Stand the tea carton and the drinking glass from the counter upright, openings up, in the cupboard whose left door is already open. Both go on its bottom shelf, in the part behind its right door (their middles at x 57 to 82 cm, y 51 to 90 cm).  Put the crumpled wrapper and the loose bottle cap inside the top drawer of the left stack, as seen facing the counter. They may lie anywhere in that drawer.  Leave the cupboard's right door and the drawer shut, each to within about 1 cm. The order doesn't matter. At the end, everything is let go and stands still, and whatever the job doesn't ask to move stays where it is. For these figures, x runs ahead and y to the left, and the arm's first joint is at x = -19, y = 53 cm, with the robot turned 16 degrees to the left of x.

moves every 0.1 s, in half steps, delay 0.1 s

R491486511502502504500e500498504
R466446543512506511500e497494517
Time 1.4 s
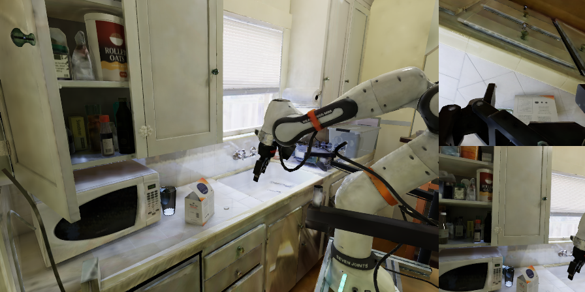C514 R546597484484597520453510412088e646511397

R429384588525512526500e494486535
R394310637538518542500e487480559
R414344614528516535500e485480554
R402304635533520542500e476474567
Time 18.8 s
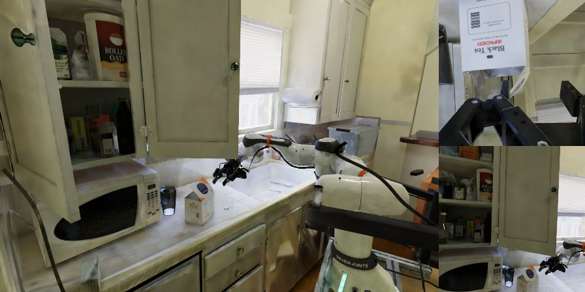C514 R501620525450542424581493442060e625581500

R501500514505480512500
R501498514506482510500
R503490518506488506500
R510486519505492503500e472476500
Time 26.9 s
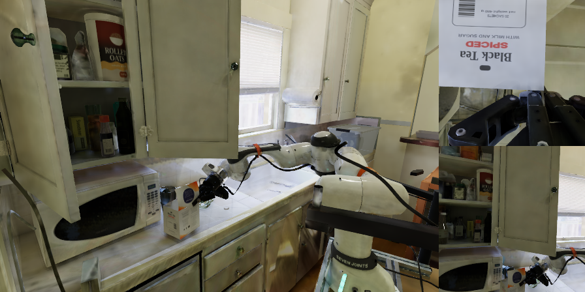C514 R474625480444537426580501440003e622573500

R504516493505502496497
R504514493505500496497
R504512493505500496497
R506512494503500495497
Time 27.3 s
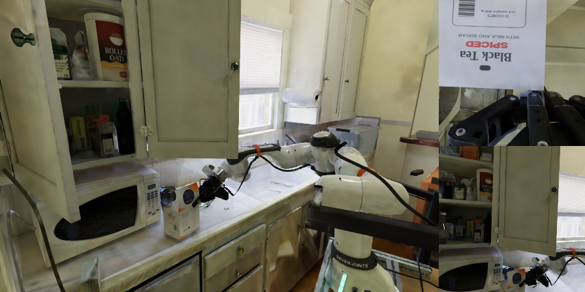C514 R474626480444537426580501440003e622573500

R506510494
R505506496502500497540
R503504499502500497540
R504504500502500497540
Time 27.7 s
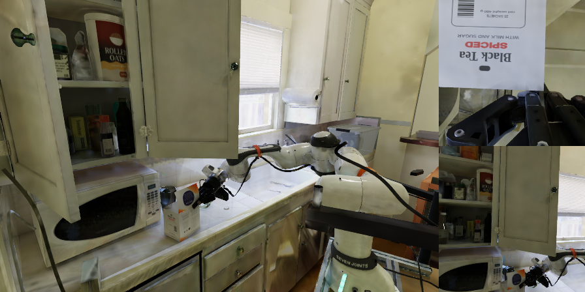C514 R474627479444538426580501440011e622573500

R503502502502500497534
R503502502501500498524
R503502502501500498515
R503502502501500498505
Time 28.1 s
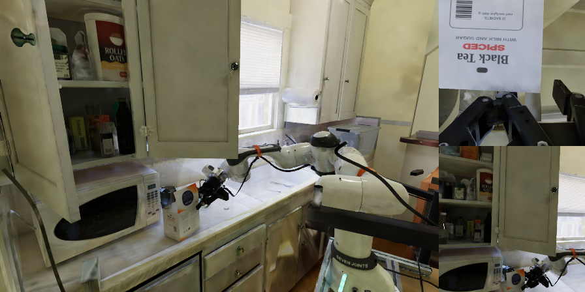C514 R474627479444539427580500440047e622572500

hold
hold
hold
hold
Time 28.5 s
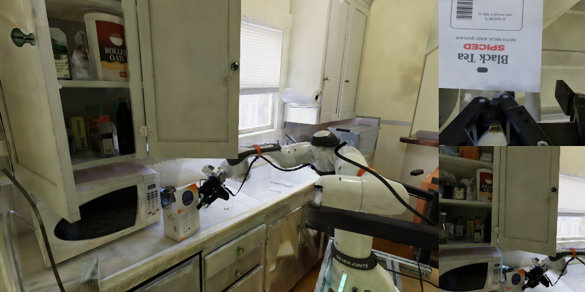C514 R474627479444540427580500440050e623572499

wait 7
R509490512
R521480528
R535466548
R549452560
R545452554
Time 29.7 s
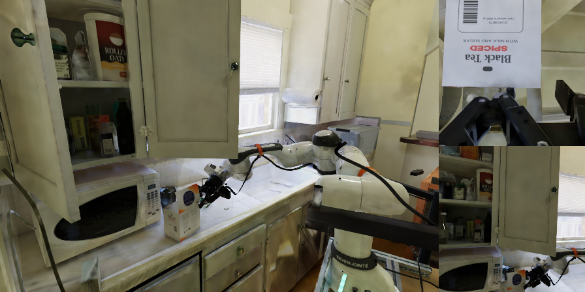C514 R477626483444540428579500438050e625571499

R538454554
R529458554497498501500
R505472556497506501500
R484484560496512502500
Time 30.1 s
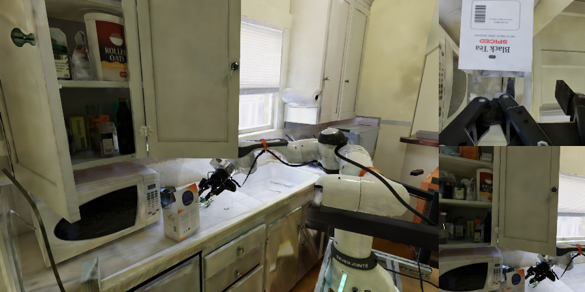C514 R483621492443541429578500437050e629569498

R461498563496518502515
R442510568496524502515
R434518563496526502511
R426522566495526504512
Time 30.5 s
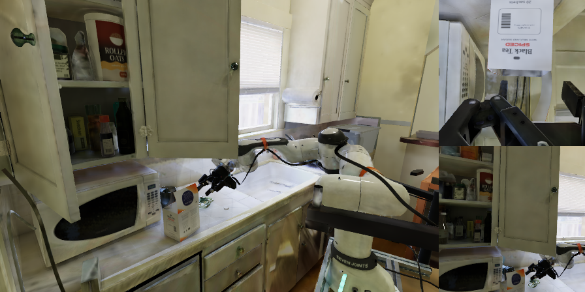C514 R479622503435542436570501429065e628569498

R422524568494528503510
R426520568493526505509
R426522573493526505511
R428522574493526505510
